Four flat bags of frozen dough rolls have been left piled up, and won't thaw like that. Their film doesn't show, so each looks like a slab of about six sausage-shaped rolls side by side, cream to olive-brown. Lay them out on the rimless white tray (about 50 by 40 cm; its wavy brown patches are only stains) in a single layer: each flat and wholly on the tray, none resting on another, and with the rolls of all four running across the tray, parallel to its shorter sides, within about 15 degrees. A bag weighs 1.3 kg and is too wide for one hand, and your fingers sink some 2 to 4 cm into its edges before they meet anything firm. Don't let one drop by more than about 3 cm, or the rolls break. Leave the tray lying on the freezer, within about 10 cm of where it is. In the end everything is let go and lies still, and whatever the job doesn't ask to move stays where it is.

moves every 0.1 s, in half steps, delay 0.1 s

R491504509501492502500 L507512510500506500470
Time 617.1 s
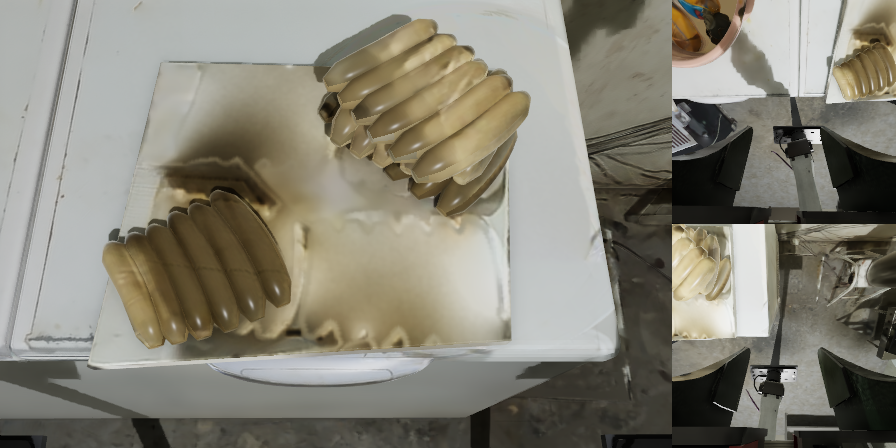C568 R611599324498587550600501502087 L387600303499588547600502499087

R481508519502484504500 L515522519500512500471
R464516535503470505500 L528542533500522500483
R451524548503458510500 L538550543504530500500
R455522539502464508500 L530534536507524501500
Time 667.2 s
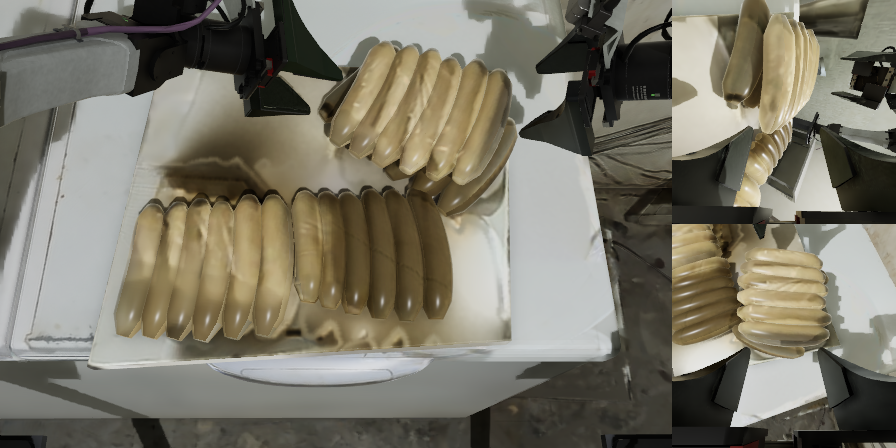C568 R558653353417549527530498595087 L497664363589543516545411494086

R506524511496504500500 L510472497495510482500
R505522509 L507476496496508484500
R504512507 L506480495496508488500
R501500506 L505486493498508492500
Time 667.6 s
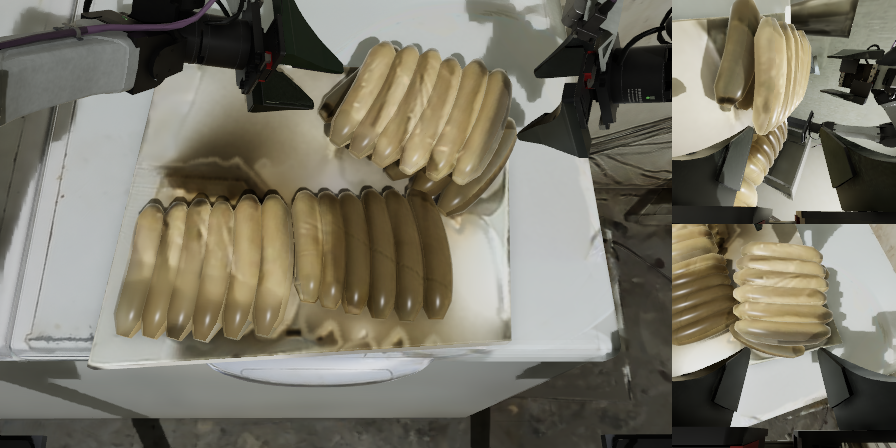C568 R559657354417549527531500595087 L498661363591539514540408494086

R499496503 L503492494500506496500
R499496503 L502498495
R498496501 L501502497
L499504498
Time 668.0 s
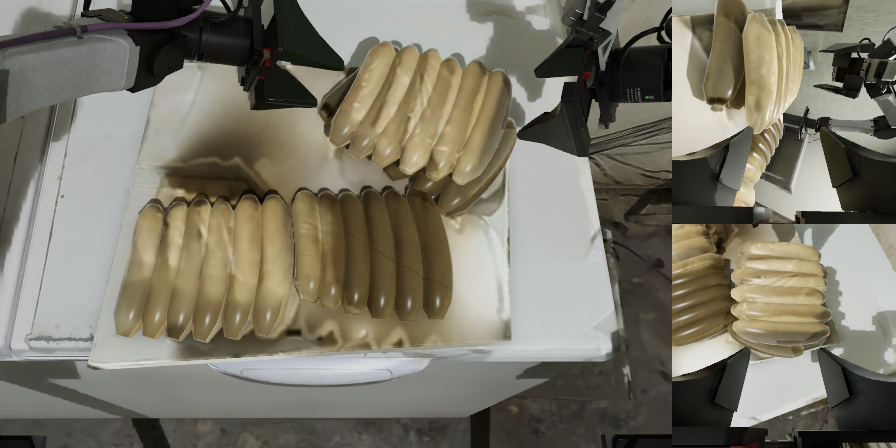C568 R559657355417549528532500595087 L499659363593536511536407493086

L500506500
L500506500
L500506500
L500504500
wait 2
R496526505 L503526501
R489556510 L505546504
R487572509 L507556505
R486584503 L511568508
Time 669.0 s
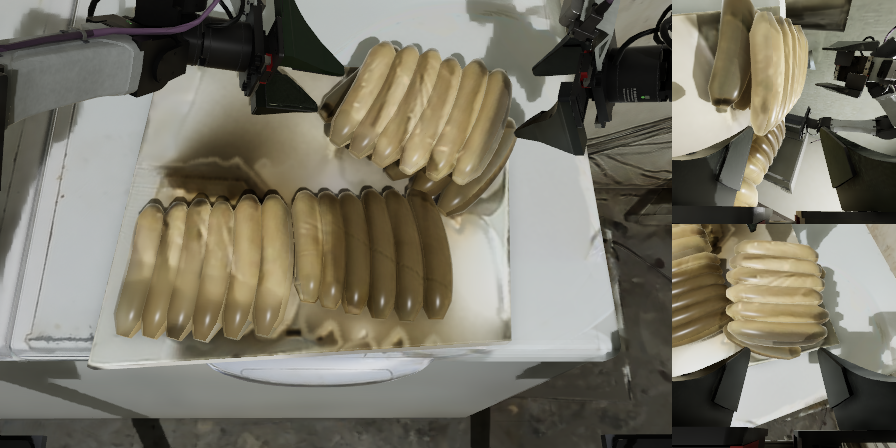C568 R558660356417549528532499595087 L499664363593536511537407495086

R485578501 L514568510
R469552505 L518544513508498498500
R459532508 L522522511508498498500
R442506505506496503500 L523498513508498498500
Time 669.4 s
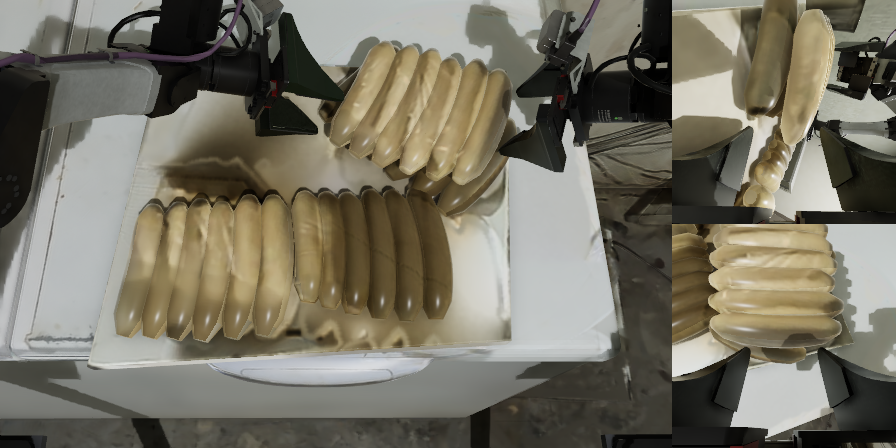C568 R556671357418550528532501595087 L499677363592538510538408497086

R431492502506492508500 L528490515510498497500
R431486502507488510500 L524492508506498499500
R433486501507488510500 L519500501
R434486507506488508500 L513502500
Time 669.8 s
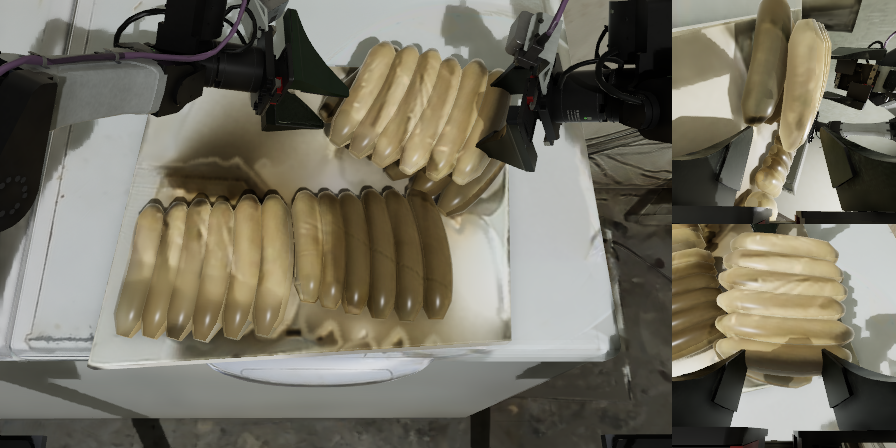C568 R548670357416547526529499596087 L501676365593536511537407494086

R421486512506486508500 L511502503
R404486514508484507500 L511500503
R397484511511482508500 L511500503
R395482505511482508500 L510500502
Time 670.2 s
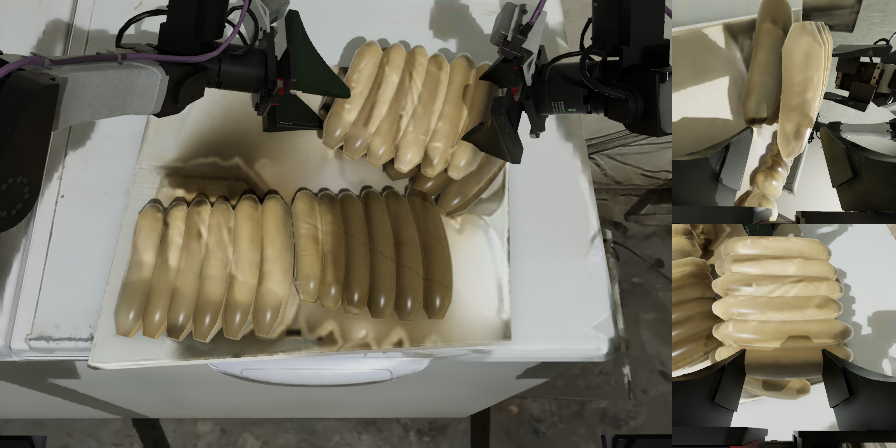C568 R543670360416548526530500595087 L501676365593536511537407494086

R392480505509480509500 L507500501
R390478505510480511500
R389478504510480511500
R407476499510482511500
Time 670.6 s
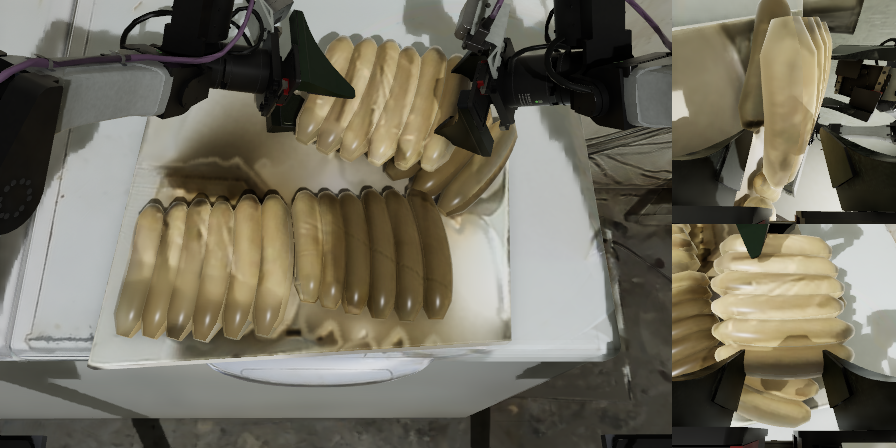C568 R534671362416548525528499596087 L503676365592537512538408494086

R423476495510484511500
R454486495505488506500
R476498497502494504500
R499498494500498500500
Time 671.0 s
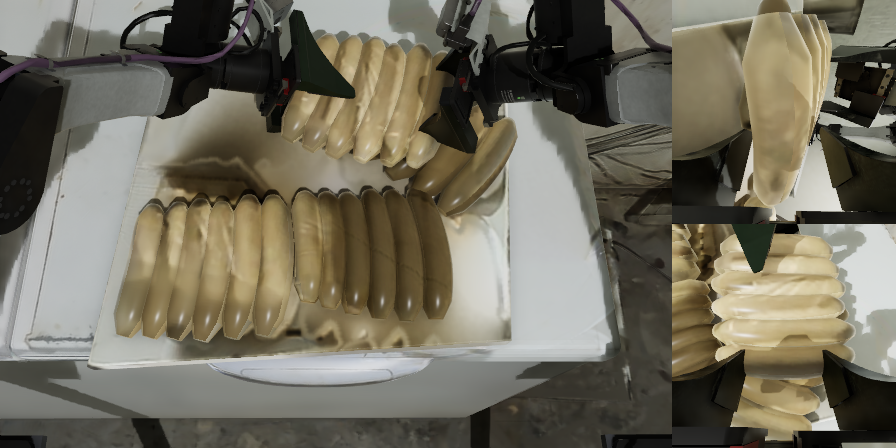C568 R531671363416548524527499596087 L503676365592537512538408494086

R522500491497502499500
R522500491
R527484486
R529466487500502500500
R528454485
R523446484
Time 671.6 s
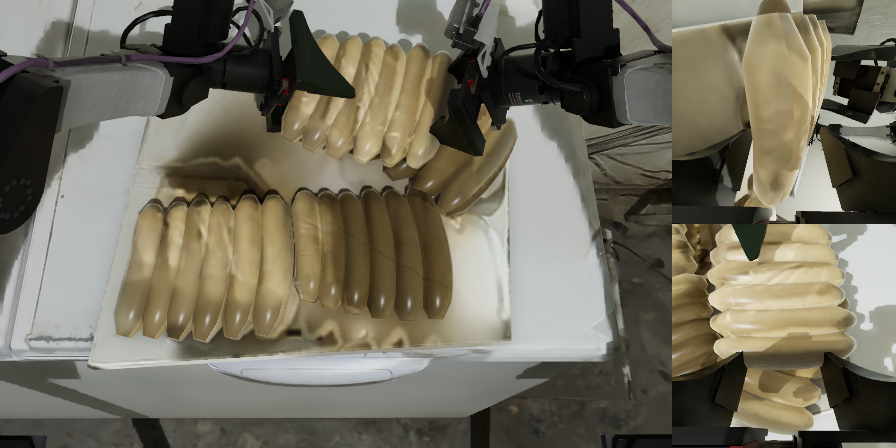C568 R534672362417550525529502596087 L503676365592537512538408494086

R518448486
R516458483
R515466481
R513466482
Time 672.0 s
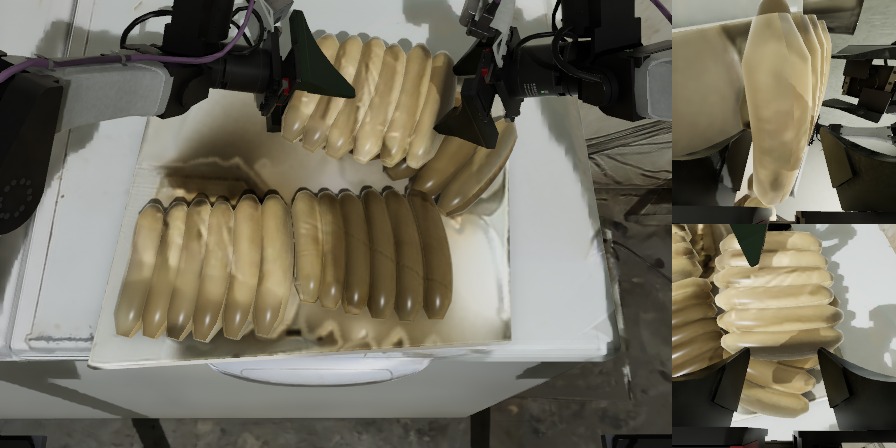C568 R537667362417550526531501595087 L503676365592537512538408494086

R513464482
R511460483
R508464485
R506470486
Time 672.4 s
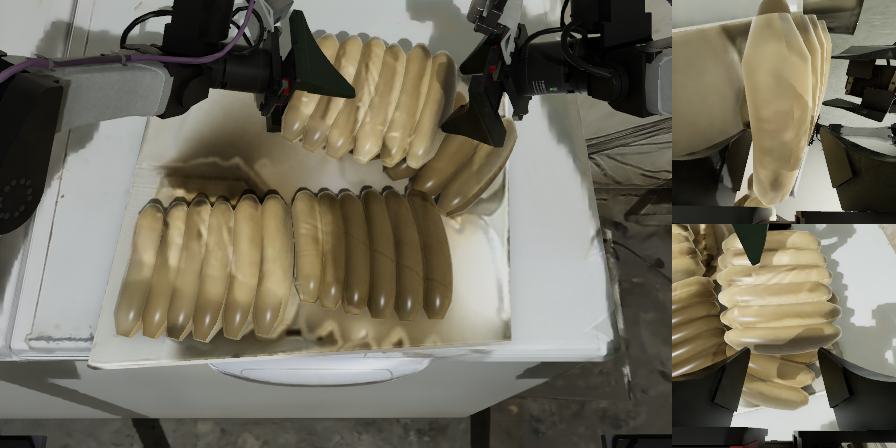C568 R538665361418550526531502595087 L503676365592537512538408494086

R502474487503496501500
R502474487504496500500
R503474489505496502500
R503474489505496502500
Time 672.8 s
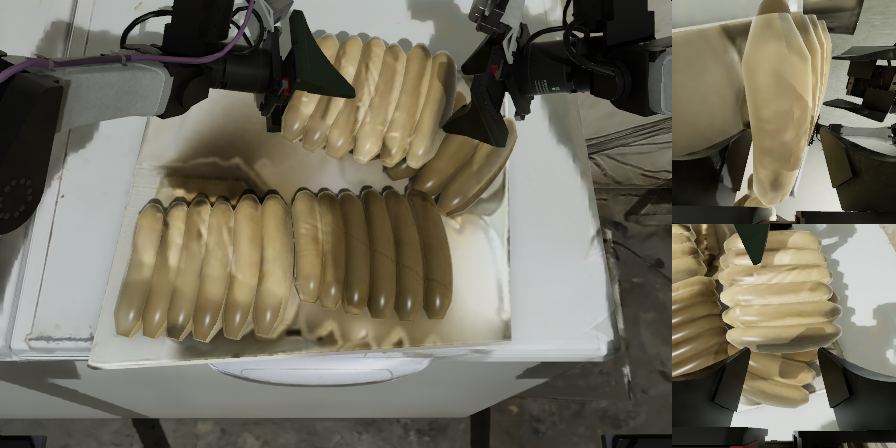C568 R539664361418550526531502595087 L503676365592537512538408494086

R503478492
R501490493
R501502493
R502506495
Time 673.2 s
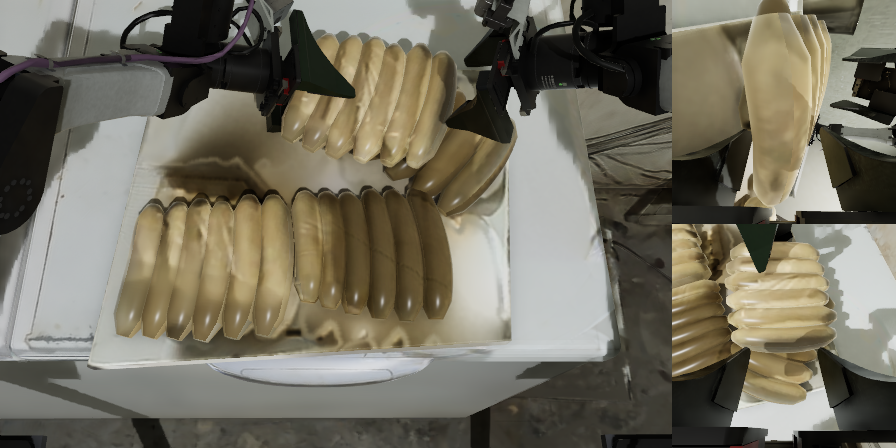C568 R539661360417549526530499595087 L503676365592537512538408494086

R501504497
hold
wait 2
R496530502
R495560503
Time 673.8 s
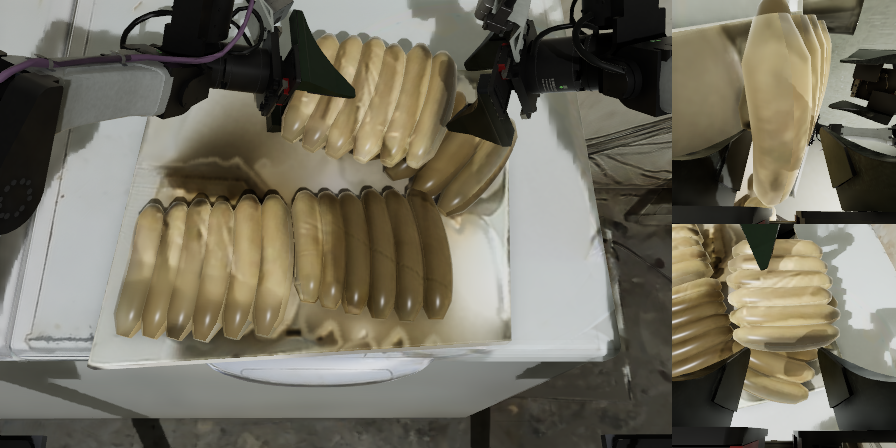C568 R539661360417549525529500596087 L503676365592537512538408494086

R496562505
R483564511
R473560514500498500500
R447538516505492504500
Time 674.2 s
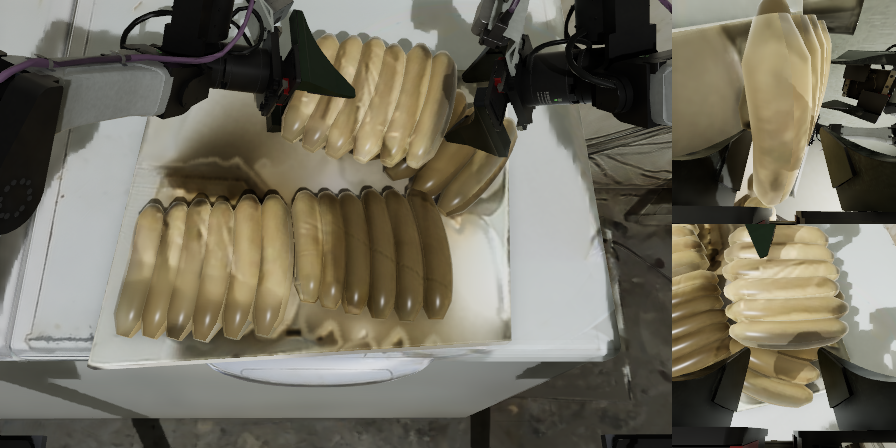C568 R539667359417549525529501596087 L503676365592537512538408494086

R426516514508488507500
R405492518513484511500
R397476522514484513500
R406482527511488512500
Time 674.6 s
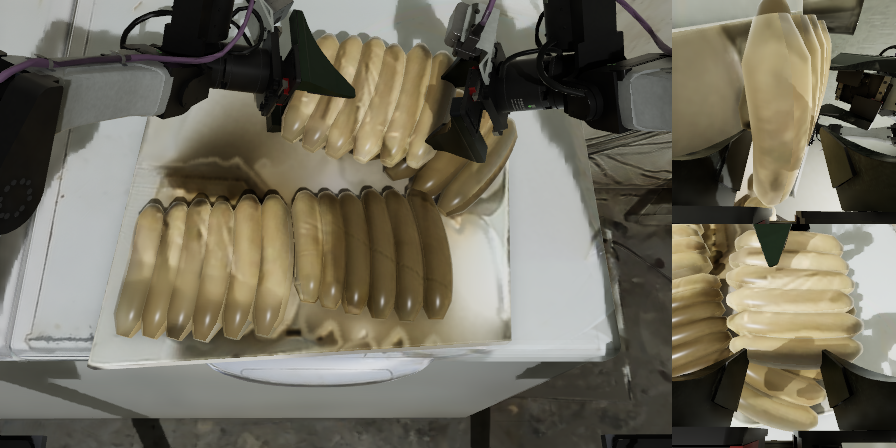C568 R531669359415548521524499597087 L503676365592537512538408494086

R409492525507490510500
R413492518507490510500
R422492514509490509500
R457506509505496504500 L499492498500500500460
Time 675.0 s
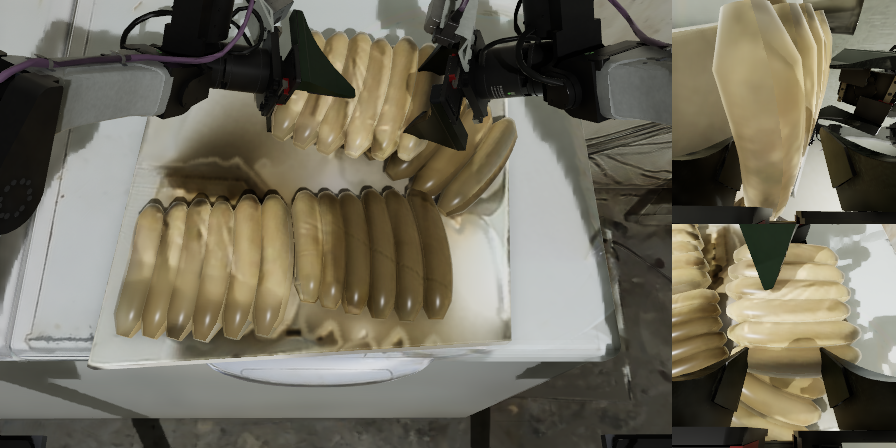C568 R526668362414547520523499597087 L503676365592537512538408494086

R489520508502502499500 L501484497500500500460
R518520504498506496500 L499470498500500500460
R546520501497510495500 L501456497500498500460
R545520499497510495500 L501454497500498500460
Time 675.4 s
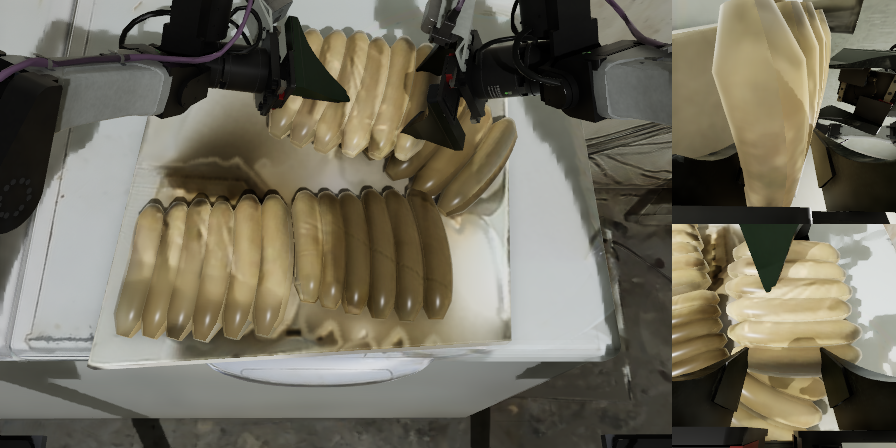C568 R526669361414547520523501597087 L502676365592536512537407493059

R553482502503510496500 L501438497500498500460
R553440502506508499500 L501418497500498500460
R554416495507504501500 L501412497
R554412492505502502500 L501406497
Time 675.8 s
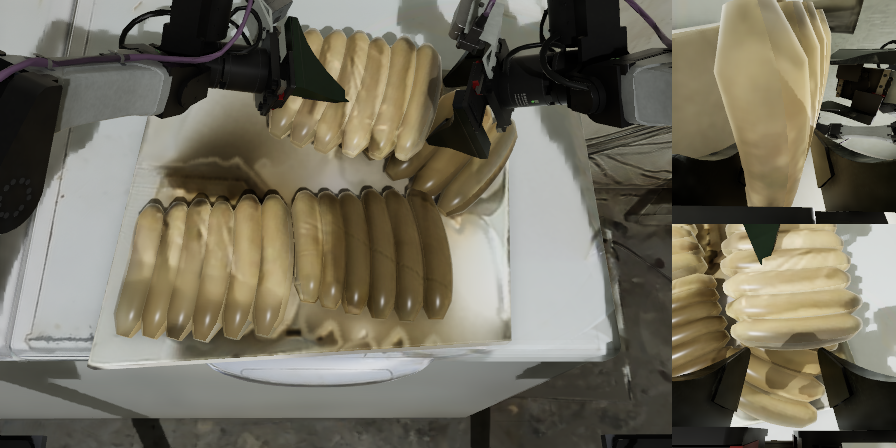C568 R535668360416549524528502596087 L502676365592537512537407494057

R548432484 L499404498
R547436469496492502500 L500388500500496500460
R549426461494486505500 L501372502502494499460
R553406459496480509500 L489342501502490499460
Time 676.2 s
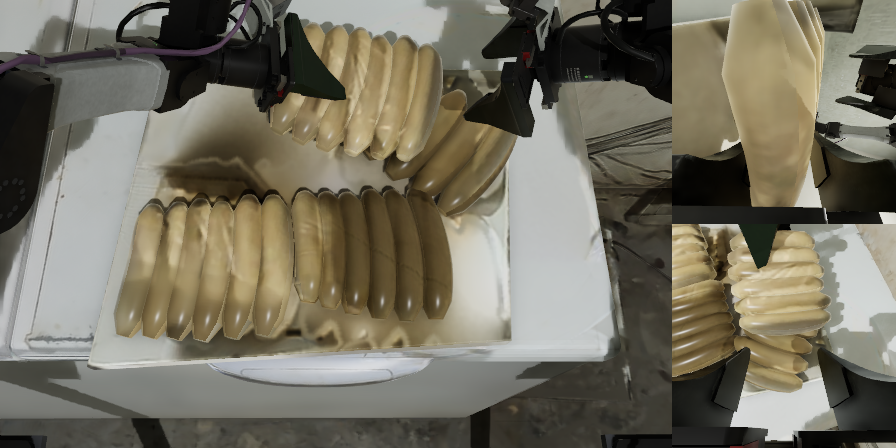C568 R544654359416547526529499596087 L502673364592537511538408494050

R534422473499484507500 L488356504502490499460
R529412474500482509500 L481338503503488501460
R520428469499482507500 L450356504504486498460
R511448474498486505500 L453362504506488495461
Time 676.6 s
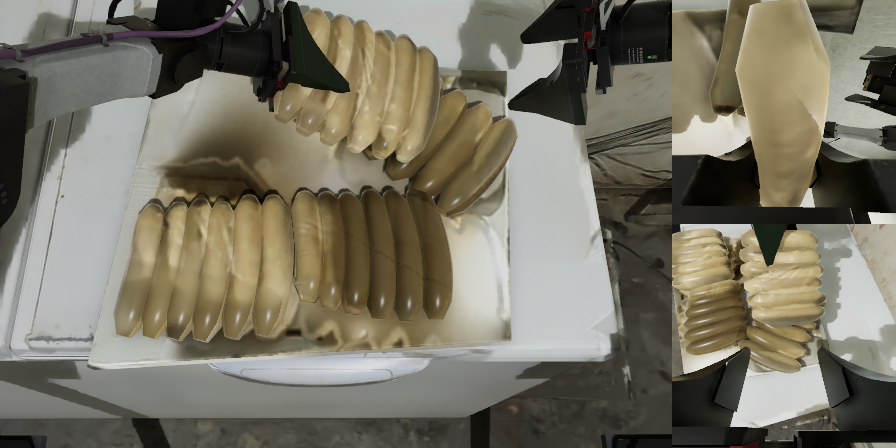C568 R552642356413544520523500597087 L502665362590541511542409497039

R516450478498488505500 L432360504509486491462
R507466483498492505500 L446364510512490489490
R506462490500492504500 L444362509514490488490
R503472492500494504500 L460364514515492485490
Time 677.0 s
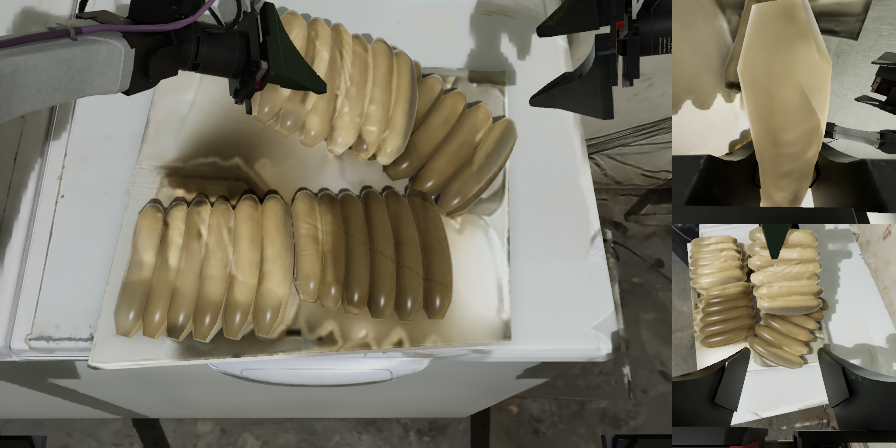C568 R555637353411542516518501598087 L495664360588546514546411502038

R500472496 L442364510517492485490
R497480499 L452364512519492484490
R496480502 L436362506519492484490
R497480504 L455360510520496483490
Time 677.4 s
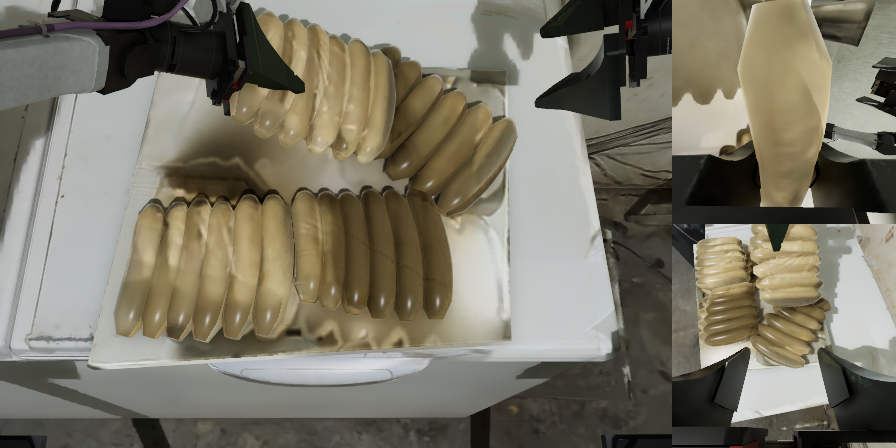C568 R555636352410542514517502599087 L488663360586548516548412506038

R497480504 L472360508524498481490
R497484504 L474356507527500482490
R498492501 L483356502528504481490
L488356504530504480490
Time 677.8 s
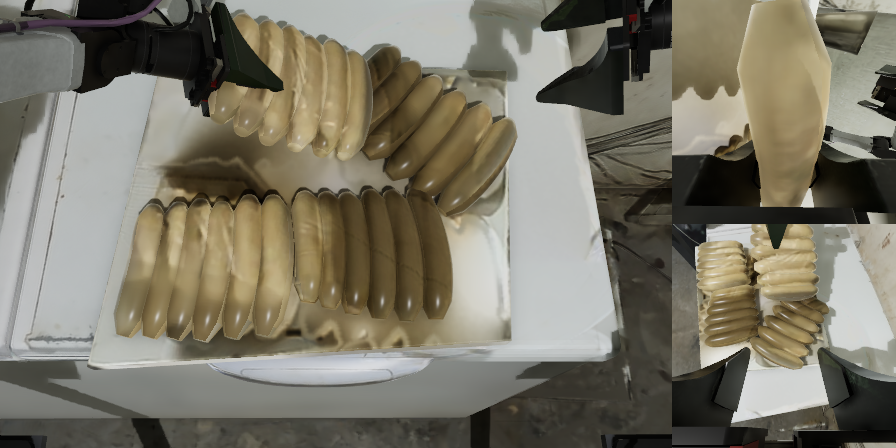C568 R555634352410541514516501599087 L482664360584550519549414511038

L497356506532506479490
L501354506532508479490
L503354505534508478490
L503354505534508478490
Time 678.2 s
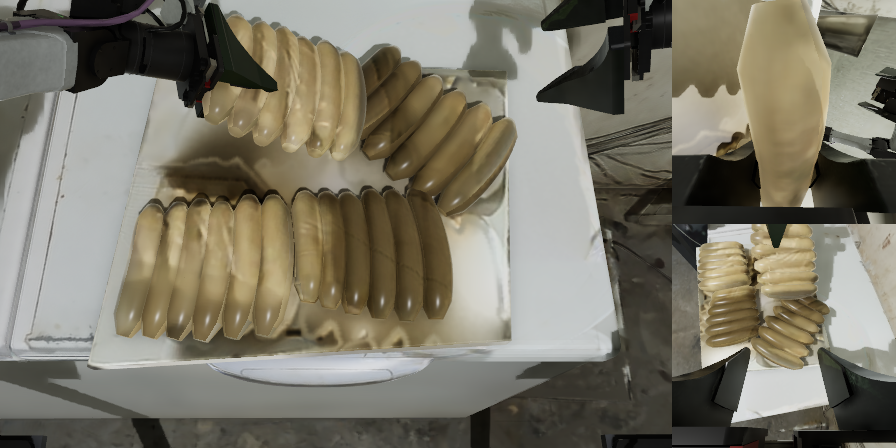C568 R555634352410541514516501599087 L481664360584551519550414513038

L505356506534508478490
L511354508535510477490
L519350510537512476490
L523356509537512476490
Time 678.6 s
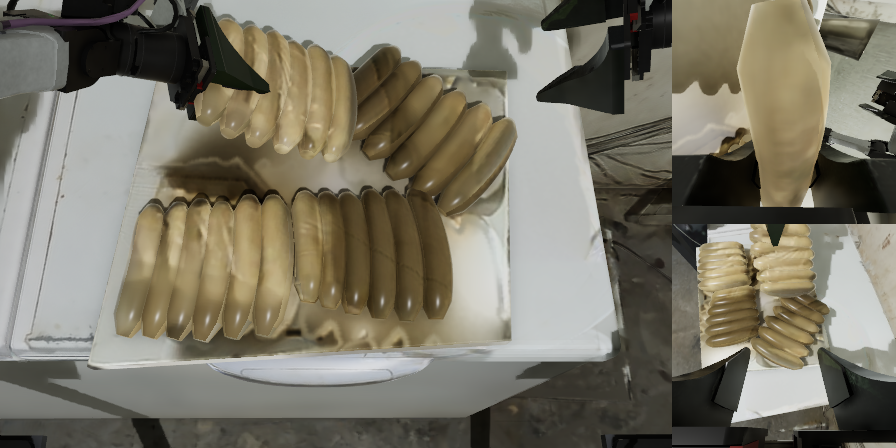C568 R555634352410541514516501599087 L478663360583552520550415515038

L497370504534510478490
L475396500528508481490
L460428496520504487490
L452464498514500493490
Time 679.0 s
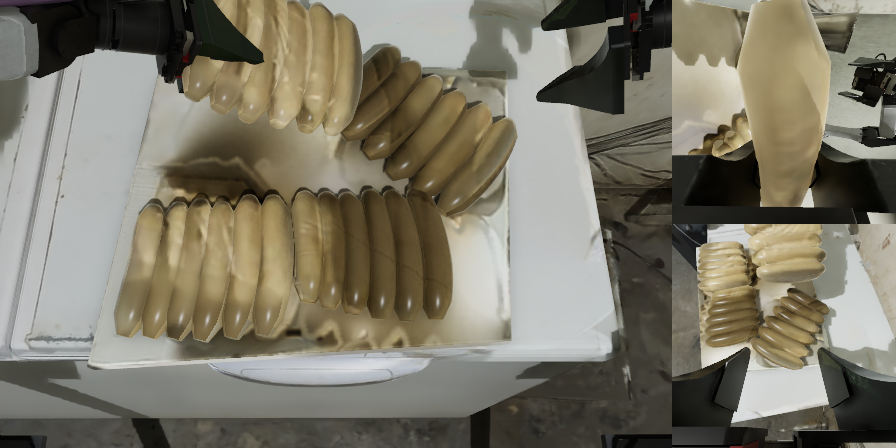C568 R555634352410541514516501599087 L477648360587544523544410504038

L462492500507498496490
L471504497
L481502494504500498490
L485492492
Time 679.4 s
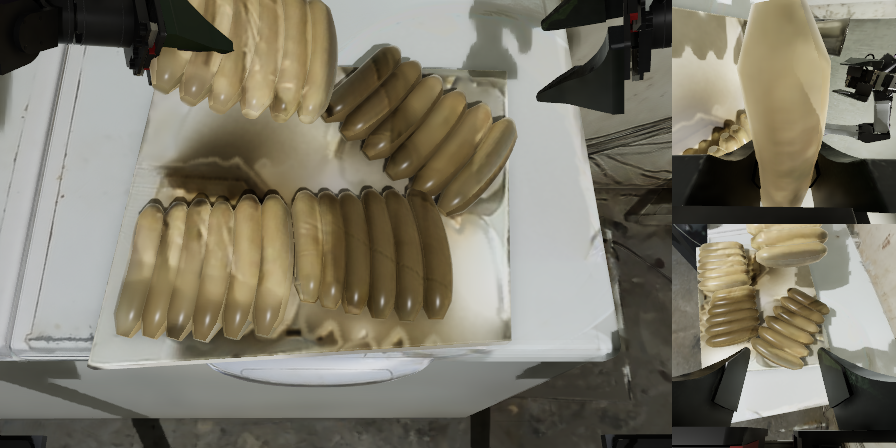C568 R555634352410541514516501599087 L470646360586543526543410504038

L485484492505502497490
L483480493507502496490
L481480494507502496490
L482484491
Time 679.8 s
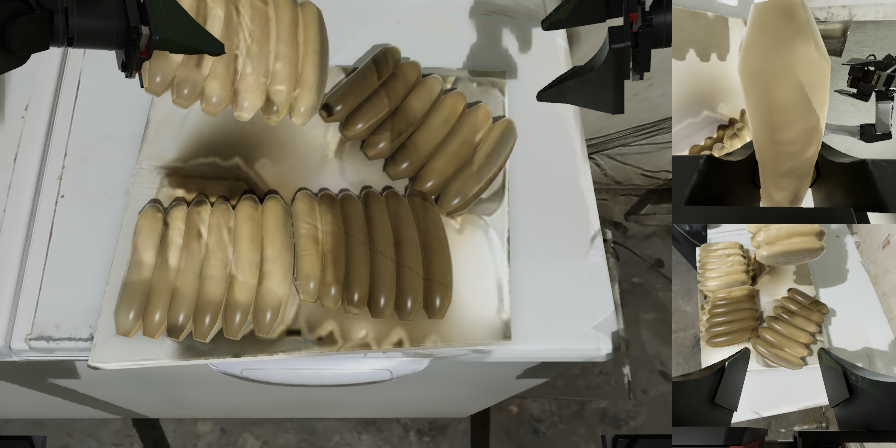C568 R555634352410541514516501599087 L468646360586543528544410503038

L488490490
L494494489
L499496489
L501496488
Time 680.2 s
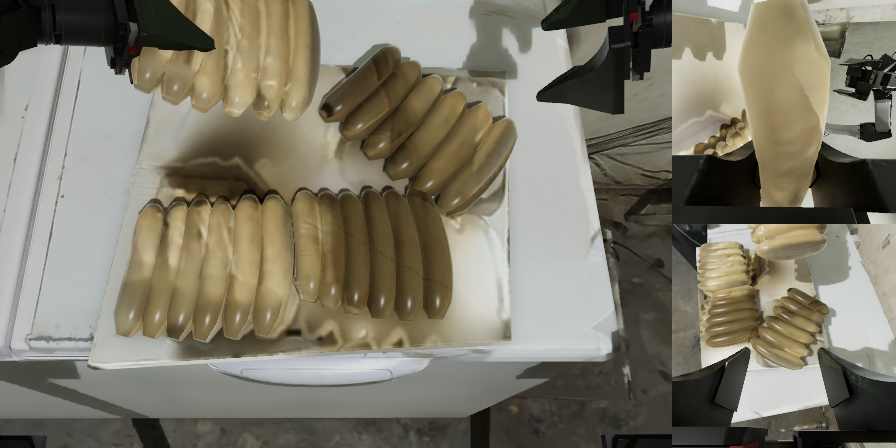C568 R555634352410541514516501599087 L466644361586542529544410501038

L501496488
L502496490
L502494495
L499494498
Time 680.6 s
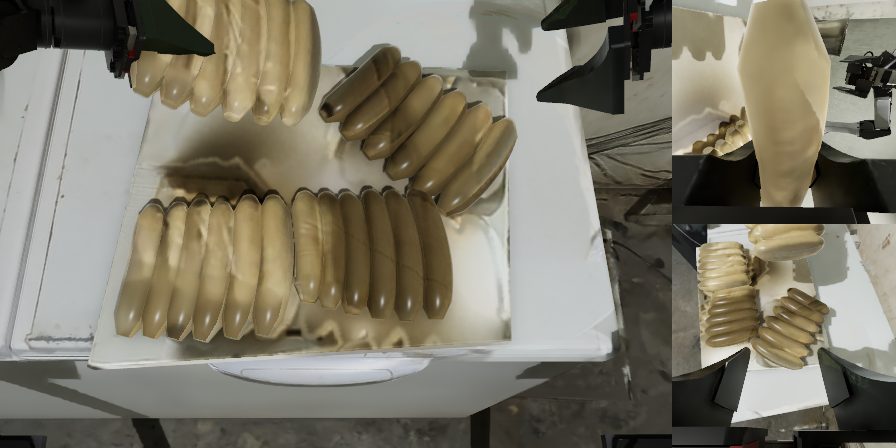C568 R555634352410541514516501599087 L466645359587542527543410501038

L500496500
hold
hold
hold
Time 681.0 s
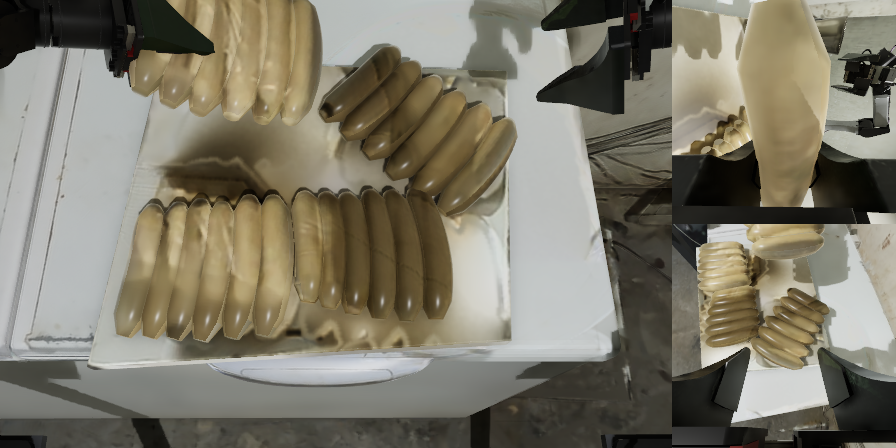C568 R555634352410541514516501599087 L466644359587541527542409501038

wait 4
L493530495496498500490
L489558488492500502490
L484582481489502501490
L481594481488504502490
L482604482489506501490
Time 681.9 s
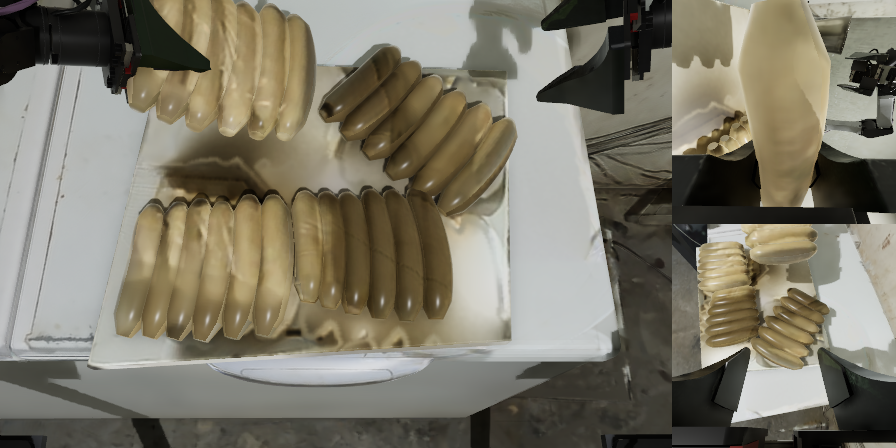C568 R555634352410541514516501599087 L464649356587542526543410504038

L490590489491508500490
L490608485488508499490
L490624476484510499490
L487638466480510497490
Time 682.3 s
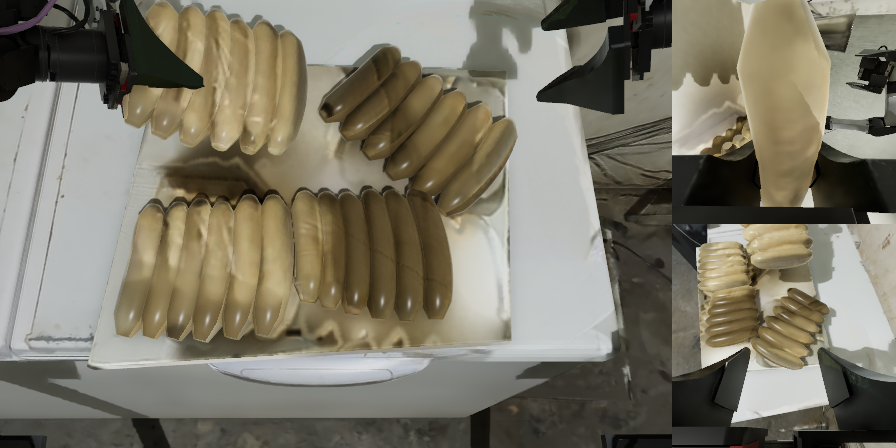C568 R555634352410541514516501599087 L461656356587542526543410501038

L490624467478510498490
L496624471479506502490
L504622473479502504490
L509618475480500506490
